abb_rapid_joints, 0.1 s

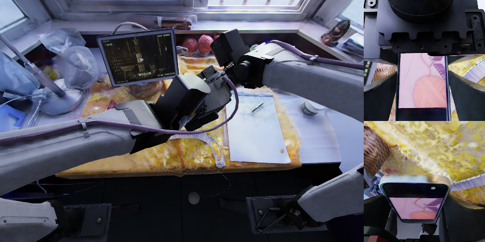R joints 29 105 81 -40 -14 83, 343 -54 115, 27 41 -87, -71 -53 -47, 81. L joints -57 102 72 -7 -19 20, 318 -37 136, 69 -46 -57, -72 -51 -46, 81. Camera 55 4 547, 44 -3 -90, -4 -100 2
T_ROB_R: MoveAbsJ [29.1,104.5,80.7,-39.6,-13.6,83.2], vmax, fine, tool0;
T_ROB_R: g_MoveTo 80.7;
T_ROB_L: MoveAbsJ [-57.4,101.8,71.8,-6.8,-19.4,20.3], vmax, fine, tool0;
T_ROB_L: g_MoveTo 81.0;

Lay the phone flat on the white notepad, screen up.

T_ROB_R: MoveAbsJ [29.0,104.2,80.6,-39.5,-14.3,82.7], vmax, fine, tool0;
T_ROB_R: g_MoveTo 39.8;
T_ROB_L: MoveAbsJ [-57.2,102.4,71.7,-7.3,-20.2,19.8], vmax, fine, tool0;
T_ROB_L: g_MoveTo 87.0;
